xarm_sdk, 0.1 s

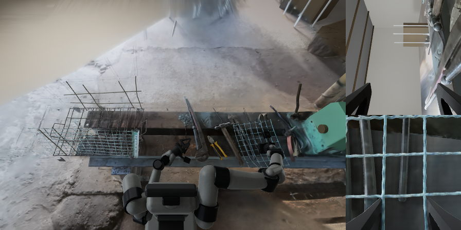R 386 -620 60, 56 4 -83, 10 -99 2, 44. L 383 -117 124, 61 -79 0, 0 0 -100, 69. Camera -123 4 1231, 54 -1 -84, 0 -100 1
right.set_servo_cartesian([386.2, -619.8, 60.0, 178.9, -34.2, 6.4])
right.set_gripper_position(415)
left.set_servo_cartesian([383.2, -117.4, 124.0, -89.9, -0.2, -142.3])
left.set_gripper_position(650)

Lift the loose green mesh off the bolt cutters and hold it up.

right.set_servo_cartesian([389.3, -616.7, 103.2, 179.3, -36.3, 4.7])
right.set_gripper_position(0)
left.set_servo_cartesian([383.2, -117.4, 124.1, -90.0, -0.2, -142.3])
left.set_gripper_position(660)
